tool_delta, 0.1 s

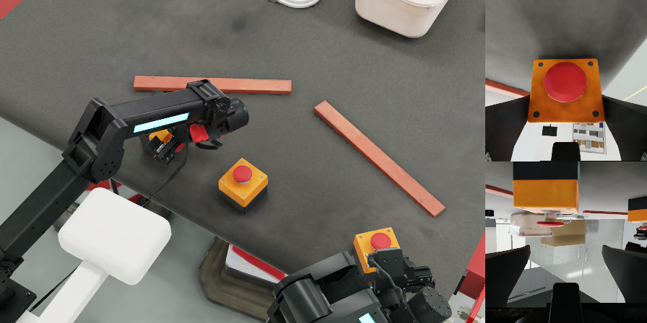R 248 1247 673, -9 30 95, -99 3 -10, 84. L -164 1302 1012, -53 71 46, -59 7 -80, 77. Camera 1350, 0 81 58, 100 0 0

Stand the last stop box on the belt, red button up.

R500500500500500500501 L473504487500499500482
